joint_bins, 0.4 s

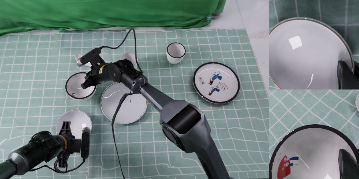R joints 39 137 -114 19 31 -17, 430 137 75, 30 57 -77, 73 -66 -20, 12. L joints -37 75 -25 13 29 49, 189 188 35, 26 -7 -96, -96 6 -27, 7. Camera -12 -10 885, 43 -3 -90, -1 -100 2

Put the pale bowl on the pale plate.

111 108 157 146 131 100 0 126 119 120 124 143 132 0
